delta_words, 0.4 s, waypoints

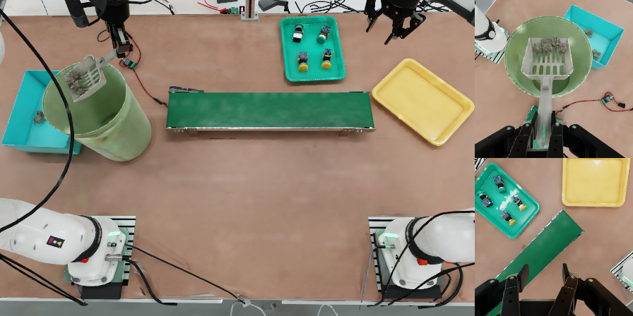R 357 601 540, 0 100 0, 70 0 -71, 55. L -331 622 517, -26 96 -14, -46 1 89, 22. Camera 1034, -2 95 32, 100 2 0

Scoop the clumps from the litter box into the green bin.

R away 1 tipaway 0 close 1 L left 10 up 18 near 7 tipaway 7 tipright 13 close 22
